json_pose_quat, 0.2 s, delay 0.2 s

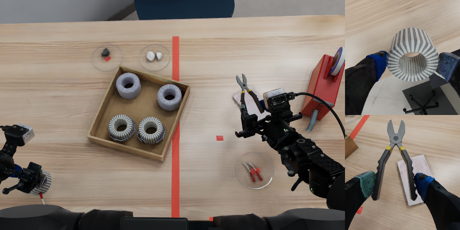R 355 -179 89, 80 35 -48, 34 -93 -11, 47. L 169 339 91, 2 -22 -98, -33 -92 20, 62. Camera -1 -11 865, 39 3 -92, 2 -100 -3
{"right": {"position": [0.355, -0.179, 0.089], "rotation": [0.136, -0.853, -0.123, -0.489], "gripper": 0.047}, "left": {"position": [0.169, 0.339, 0.091], "rotation": [0.105, 0.981, -0.163, 0.030], "gripper": 0.062}}

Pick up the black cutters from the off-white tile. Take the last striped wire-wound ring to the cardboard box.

{"right": {"position": [0.335, -0.162, 0.097], "rotation": [0.168, -0.829, -0.112, -0.522], "gripper": 0.043}, "left": {"position": [0.197, 0.295, 0.115], "rotation": [0.166, 0.977, -0.117, 0.055], "gripper": 0.046}}
